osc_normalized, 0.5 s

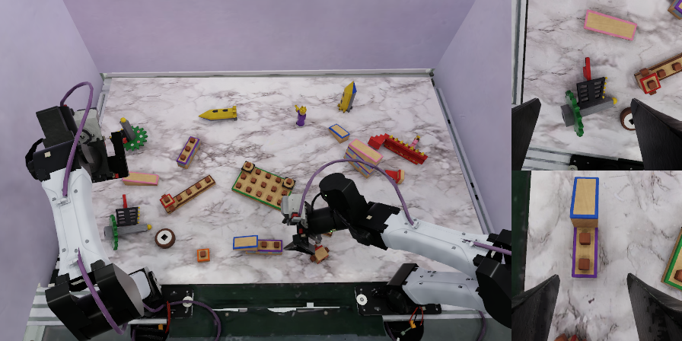R 144 -30 87, 0 86 -52, 100 0 1, 65. L 258 399 199, 55 10 -83, 19 -98 0, 86. Camera -166 52 944, 50 -1 -87, -1 -100 0

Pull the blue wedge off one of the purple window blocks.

[-0.002, -0.003, -0.002, 0.000, 0.000, 0.000, -0.51, 0.000, 0.000, 0.000, 0.000, 0.000, 0.000, -1.00]
